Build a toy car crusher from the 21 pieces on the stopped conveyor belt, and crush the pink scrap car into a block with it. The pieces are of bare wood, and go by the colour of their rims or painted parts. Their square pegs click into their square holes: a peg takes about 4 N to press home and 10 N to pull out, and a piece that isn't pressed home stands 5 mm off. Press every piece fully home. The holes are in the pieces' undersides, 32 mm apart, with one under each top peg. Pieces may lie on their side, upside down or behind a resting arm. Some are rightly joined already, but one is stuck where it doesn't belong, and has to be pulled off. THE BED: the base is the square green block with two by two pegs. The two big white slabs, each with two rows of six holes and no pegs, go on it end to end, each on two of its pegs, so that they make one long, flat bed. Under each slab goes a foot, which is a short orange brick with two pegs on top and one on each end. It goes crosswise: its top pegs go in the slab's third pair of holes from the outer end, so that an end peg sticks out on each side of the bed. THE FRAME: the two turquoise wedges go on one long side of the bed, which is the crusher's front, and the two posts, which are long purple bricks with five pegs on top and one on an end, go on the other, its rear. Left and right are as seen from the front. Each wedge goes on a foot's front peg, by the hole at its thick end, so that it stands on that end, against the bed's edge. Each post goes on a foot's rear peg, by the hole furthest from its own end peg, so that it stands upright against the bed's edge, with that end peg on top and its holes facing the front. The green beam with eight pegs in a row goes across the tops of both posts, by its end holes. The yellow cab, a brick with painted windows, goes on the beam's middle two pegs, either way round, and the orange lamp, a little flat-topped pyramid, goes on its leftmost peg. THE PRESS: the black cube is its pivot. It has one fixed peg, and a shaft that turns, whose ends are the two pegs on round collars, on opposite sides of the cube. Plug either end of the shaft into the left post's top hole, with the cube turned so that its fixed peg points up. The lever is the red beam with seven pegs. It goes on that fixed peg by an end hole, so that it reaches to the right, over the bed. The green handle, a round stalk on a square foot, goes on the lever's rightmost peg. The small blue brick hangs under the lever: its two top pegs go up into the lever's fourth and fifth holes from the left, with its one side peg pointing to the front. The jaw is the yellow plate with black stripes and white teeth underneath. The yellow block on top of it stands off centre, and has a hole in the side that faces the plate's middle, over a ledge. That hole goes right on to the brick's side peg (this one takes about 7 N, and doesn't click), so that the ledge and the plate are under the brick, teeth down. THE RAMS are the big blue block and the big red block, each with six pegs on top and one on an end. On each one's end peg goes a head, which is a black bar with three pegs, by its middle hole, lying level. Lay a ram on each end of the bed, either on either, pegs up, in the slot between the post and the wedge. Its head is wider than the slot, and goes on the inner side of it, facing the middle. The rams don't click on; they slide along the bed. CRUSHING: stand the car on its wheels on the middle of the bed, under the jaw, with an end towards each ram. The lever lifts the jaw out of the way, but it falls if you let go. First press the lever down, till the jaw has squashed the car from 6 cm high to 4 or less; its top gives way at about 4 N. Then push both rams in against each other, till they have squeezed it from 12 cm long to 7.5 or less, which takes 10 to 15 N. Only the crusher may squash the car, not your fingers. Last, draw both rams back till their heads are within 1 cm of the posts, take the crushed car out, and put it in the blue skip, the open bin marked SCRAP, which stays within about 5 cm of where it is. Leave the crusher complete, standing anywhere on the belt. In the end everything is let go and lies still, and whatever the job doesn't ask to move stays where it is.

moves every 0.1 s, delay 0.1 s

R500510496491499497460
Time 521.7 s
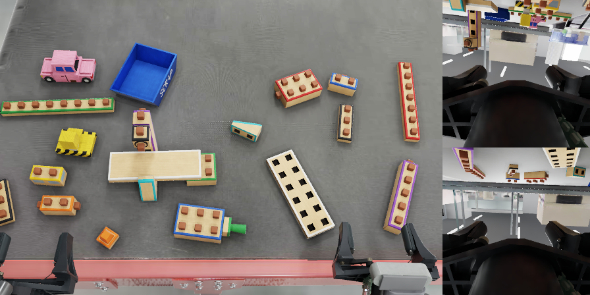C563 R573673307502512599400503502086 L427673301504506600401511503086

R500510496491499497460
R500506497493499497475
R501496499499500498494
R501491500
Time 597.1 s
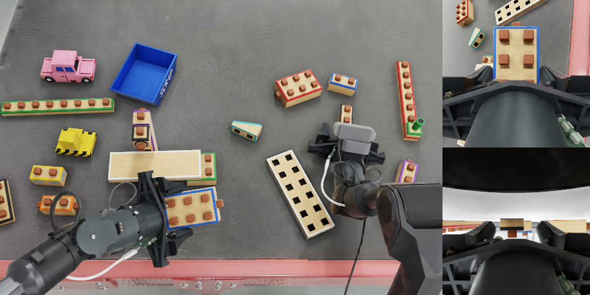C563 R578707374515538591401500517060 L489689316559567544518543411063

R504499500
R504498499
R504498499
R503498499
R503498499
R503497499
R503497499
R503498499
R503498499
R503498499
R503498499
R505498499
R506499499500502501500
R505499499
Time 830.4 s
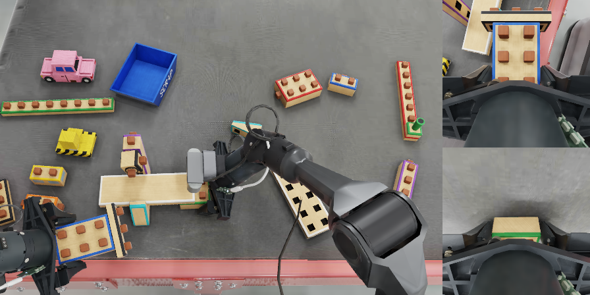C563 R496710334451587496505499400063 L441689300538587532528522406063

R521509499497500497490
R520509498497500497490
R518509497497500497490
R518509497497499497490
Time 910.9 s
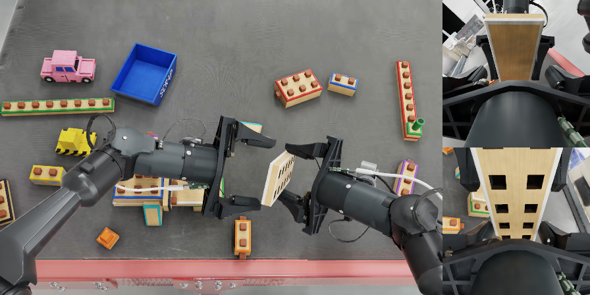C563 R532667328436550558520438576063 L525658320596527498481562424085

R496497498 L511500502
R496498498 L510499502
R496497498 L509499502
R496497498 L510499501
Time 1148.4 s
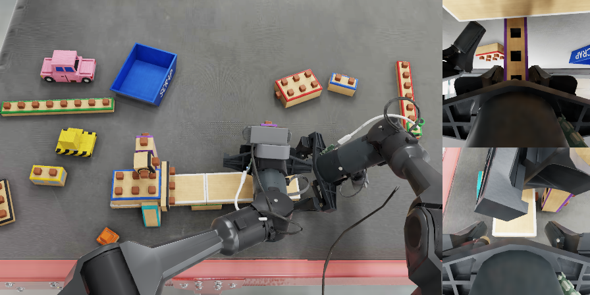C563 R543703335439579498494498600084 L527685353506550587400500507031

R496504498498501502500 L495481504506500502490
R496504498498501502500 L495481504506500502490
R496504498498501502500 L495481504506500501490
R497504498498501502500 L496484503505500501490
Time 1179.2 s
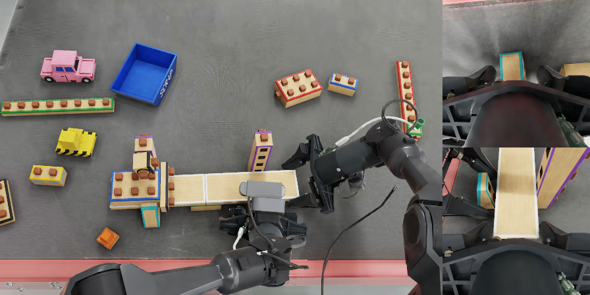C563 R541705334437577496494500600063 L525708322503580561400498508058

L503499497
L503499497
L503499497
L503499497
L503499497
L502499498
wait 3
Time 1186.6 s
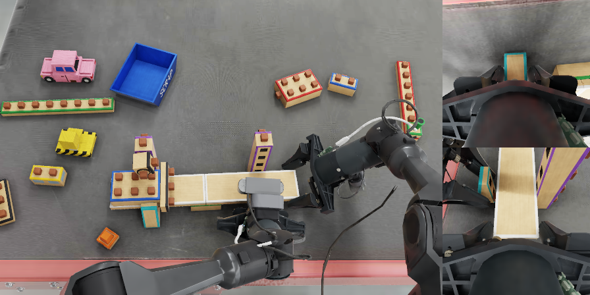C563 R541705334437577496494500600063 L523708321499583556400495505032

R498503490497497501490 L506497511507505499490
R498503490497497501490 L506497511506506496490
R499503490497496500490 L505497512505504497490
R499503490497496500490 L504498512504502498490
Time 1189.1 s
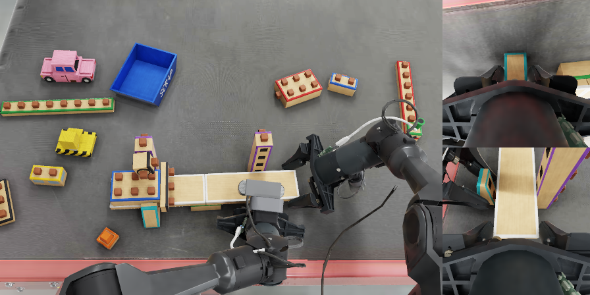C563 R541705334437577496494500600063 L524708322503581559401497510032

R500502500 L499499494
R500502500 L500498494493499500490
R500502500 L501498495486498499490
R500502500 L501497494488499500490
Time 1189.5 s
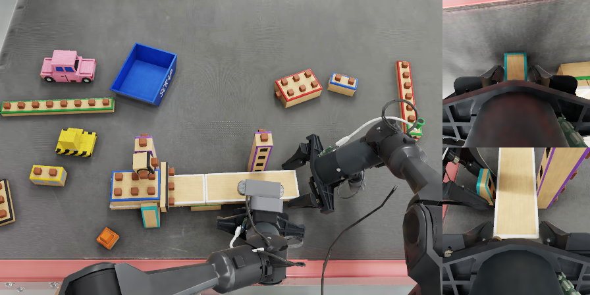C563 R541705334437577496494500600063 L524708322505582557400499510032

R500502500 L500499494492500501490
R500502500 L497501495496499502490
R500502500 L497501495498499502490
R500502500 L497501495498499502490
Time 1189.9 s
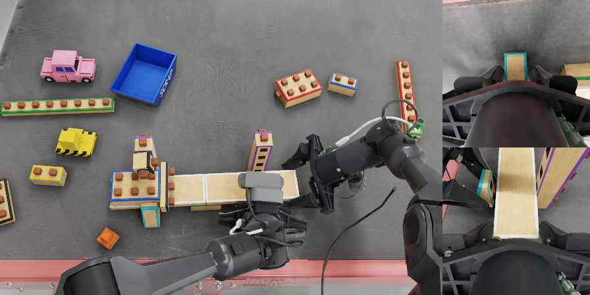C563 R541705334437577496494500600063 L525707322507586551400502510032

L497501495498499502490
L497501495498499502490
L497501495498499502490
L497501495498499502490
L498500495
L499500496
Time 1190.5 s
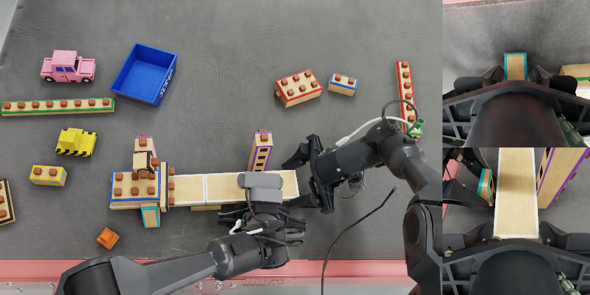C563 R541705334437577496494500600063 L524707321505586550400501509032

L500500497
L500500497
L501500497
L501500497
L501500497
L501500497
L501500497
L500500497
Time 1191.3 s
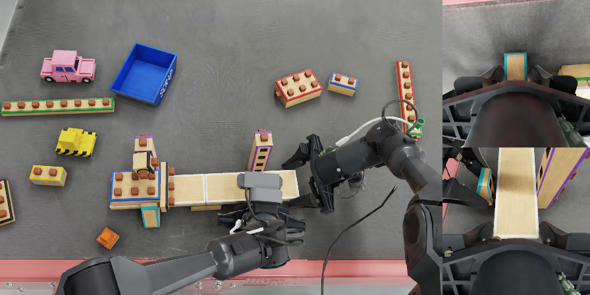C563 R541705334437577496494500600063 L524707321505587550400501508032

L501500498
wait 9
R500502500 L499500499501501501490
R500502500 L498501499501503501490
R500502499 L498500502
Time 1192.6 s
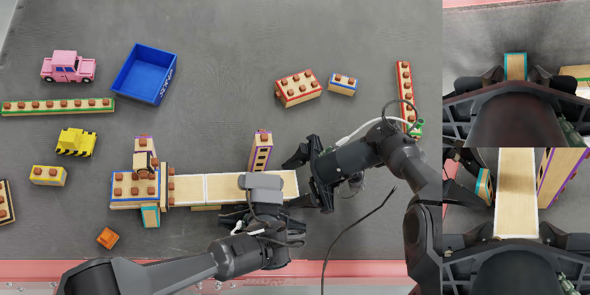C563 R541705334437577496494500600063 L525707320505587549400500509032

R500503498 L498499506502502501490
R499503497499499500490 L498497509
R499503495499498500490 L497496510503500500490
R498501495498498501490 L499498508
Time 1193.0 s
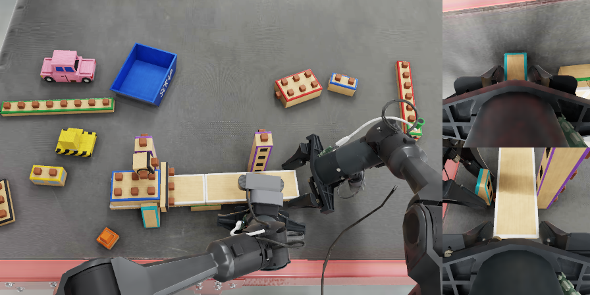C563 R541705334437577496494500600063 L524708321504587550401498511032

R496500495498498502490 L502501506501501499490
R494499494498499503490 L507501504501502497490
R493498494498499503490 L511500503501502496490
R492498494497499504490 L514498502501503495490
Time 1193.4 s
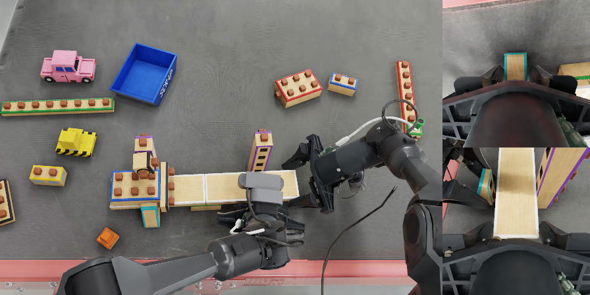C563 R541705334437577496494500600063 L525708322505586550401499512032

R491497494497499504490 L515496502501503494490
R490497494497499504490 L514496501501503495490
R490497493497499505490 L516495501502504494490
R491498493497499504490 L512495502502503495490
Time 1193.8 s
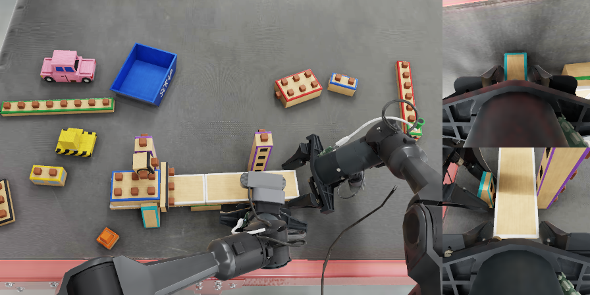C563 R541705334437577496494500600063 L525708322506586551401500512032

R493498493497498503490 L509496502501502496490
R494499493497498503490 L507497503501502497490
R495500493497498502490 L504497504502501498490
R496501493498498501490 L502497505502500499490
R497501493498498501490 L501497505
R496501493498498501490 L501497505
R496501493498498501490 L501497505
R496501493498498501490 L501497505
R496501493498498501490 L501498504
R496501493498498501490 L501498504
R496501493498498501490 L501498503
R496501493498498501490 L501498503
R496501493498498501490 L501498503
R496501493498498501490 L501498503
R496501493498498501490 L501498503
R496501493498498501490 L501498502
R496501493498498501490 L501498502
R496501494498498501490 L501498501
R496501494498498501490 L501498501
R496501493498498501490 L501498501
R496501493498498501490 L501498502
R496501493497498502490 L502498502
R495500492497498502490 L503498503501500498490
R495501491497497502490 L502498504503499500490
R496501491497497501490 L500498505505497502490
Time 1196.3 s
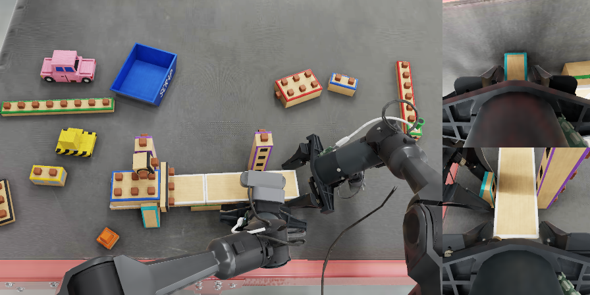C563 R541705334437577496494500600063 L525708323506586551401500511032

R497502491497497501490 L499498506505496501490
R497502490497497501490 L498497507506495499490
R498502490497497501490 L497497506506495501490
R498503491497497500490 L497497506506495503490
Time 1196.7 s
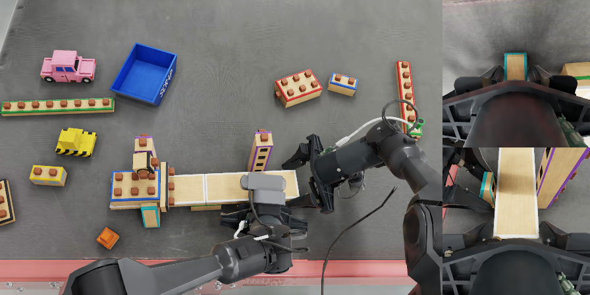C563 R541705334437577496494500600063 L525708323503583556400499507032

R498503491497497500490 L495497506506495502490
R499503491497497500490 L495498506506494500490
R499503491497497500490 L495498506505494502490
R499503491497497500490 L493498506505494504490
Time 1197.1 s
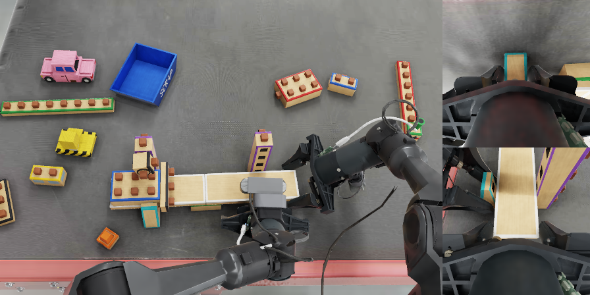C563 R541705334437577496494500600063 L525708323501581559400499503032

R499503491497497500490 L495497506504496503490
R498503491497497500490 L496497506503497502490
R498503487496496501490 L495495513503498502490
R498504483494495501490 L494494519505498503490
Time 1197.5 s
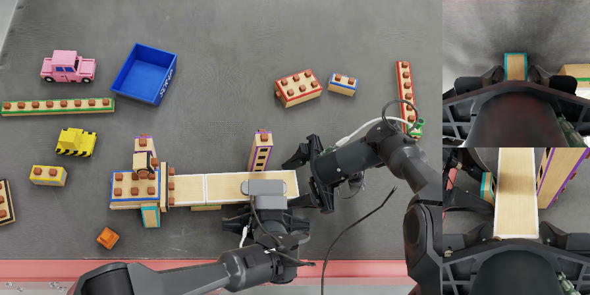C563 R541705334437577496494500600063 L525708323499580561400499500031

R498504478493493501490 L492490524507499503490
R498505474491492501490 L490487529508499503490
R498506473491492500490 L489487530509498504490
R498506472491491500490 L488486531509498504490
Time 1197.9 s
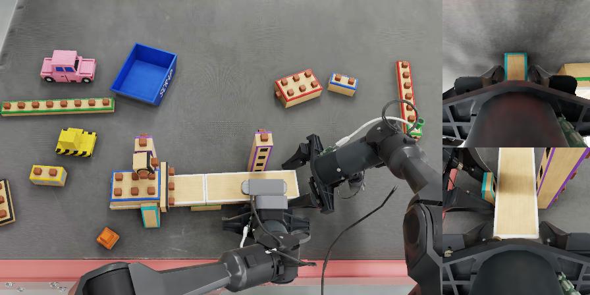C563 R541705334437577496494500600063 L525708324499579561400498500031

R498506472491491500490 L488486531509498504490
R498506473491492500490 L489486530508499503490
R498505478493493501490 L491490523506499503490
R498504482494494501490 L493493518504499502490
R498503485495495501490 L493495515503499502490
R498503485495495501490 L493494515503499502490
R498503488496496501490 L494496512502498502490
R498503491497497500490 L494497510501498502490
R499502493498498500490 L495498507
R499502496498499500490 L496499505500499501490
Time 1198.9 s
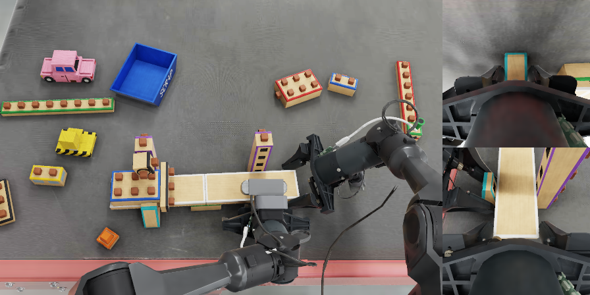C563 R541705334437577496494500600063 L525708324498579561400498500031

R499502498499499500490 L498501502499499501490
R499502501500500500490 L498502500
L497502500498499501490
R500502500 L497502500
R500502500 L497502501
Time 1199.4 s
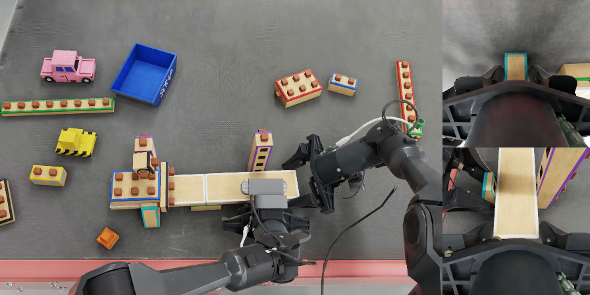C563 R541705334437577496494500600063 L525708324498580561400499499031

R500502500 L497502501
R500502500 L497502501
R500502500 L497502501
R500502500 L497502501
R500502500 L497501501
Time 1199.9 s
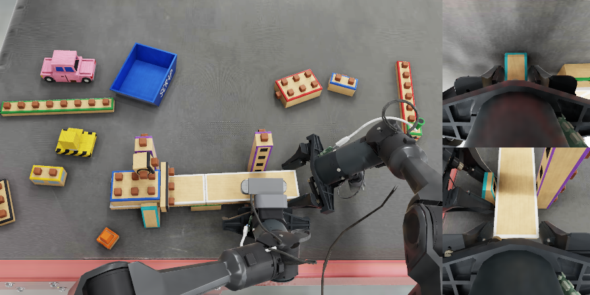C563 R541705334437577496494500600063 L525708324499580560400499499031

R500502500 L497501501
R500502500 L498501501
R500502500 L498502501
R500502500 L498501501
R500502500 L498501500
R500502500 L498502501
R499503490497497500490 L496496510504499502490
R498504480493494501490 L493491519507499503490
R499506475492492500490 L490487527510499503490
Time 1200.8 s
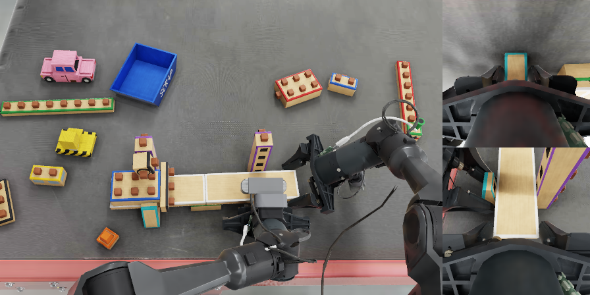C563 R541705334437577496494500600063 L525708324499580560400499499031

R499508470490490499490 L488482534512499504490
R500509468490490499490 L487481536513500504490
R500510467489490499490 L486479538513500504490
R500510468490490499490 L486480538512500504490
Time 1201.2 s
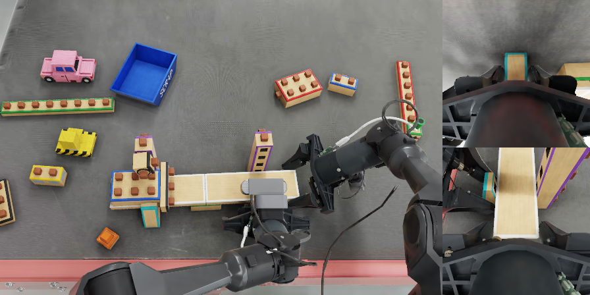C563 R541705334437577496494500600063 L525708324498578562400498499031

R500509468490490499490 L486480537511500504490
R498506474492492500490 L490486526507500503490
R497503480493494501490 L493492516503500502490
R497503480493494501490 L493492517504500502490
R498503488496496501490 L496495510501500501490
R499502495498498500490 L497499503499500501490
